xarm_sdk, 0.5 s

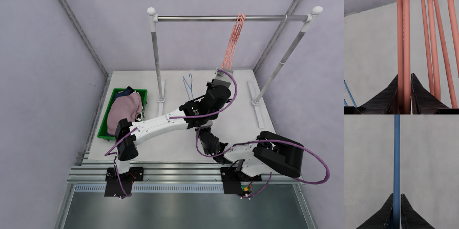R 258 -98 88, 97 19 -17, 20 -98 3, 4. L 318 -158 329, 93 -34 -13, -35 -94 -2, 7. Camera -117 20 847, 50 3 -87, 1 -100 -4
right.set_servo_cartesian([258.3, -98.5, 88.3, 169.0, -80.1, 22.5])
right.set_gripper_position(37)
left.set_servo_cartesian([318.5, -158.5, 329.1, -171.4, -82.3, -28.8])
left.set_gripper_position(66)

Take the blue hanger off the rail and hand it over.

right.set_servo_cartesian([250.2, -87.6, 89.5, 175.5, -80.4, 15.1])
right.set_gripper_position(0)
left.set_servo_cartesian([311.1, -180.6, 331.3, -171.7, -82.2, -28.2])
left.set_gripper_position(0)
